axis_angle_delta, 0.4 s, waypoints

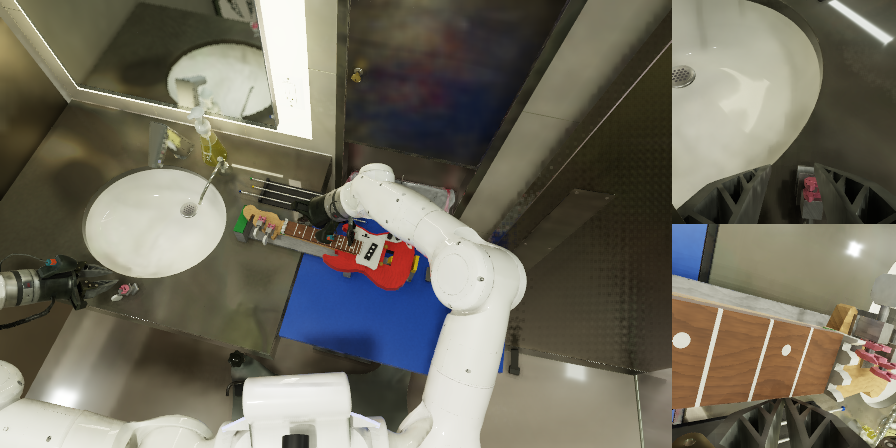R 537 27 98, 17 60 -78, -5 80 60, 0. L 396 490 84, 35 -60 -72, -81 -58 9, 28. Camera 40 -39 1083, 44 -2 -90, -2 -100 1

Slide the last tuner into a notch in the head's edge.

right position: 0.0 0.0 0.0; rotation: 0.92 0.40 -0.06 0.1
left position: -3.5 1.6 -2.3; rotation: 0.04 -0.84 -0.54 7.2; gripper: 2.9
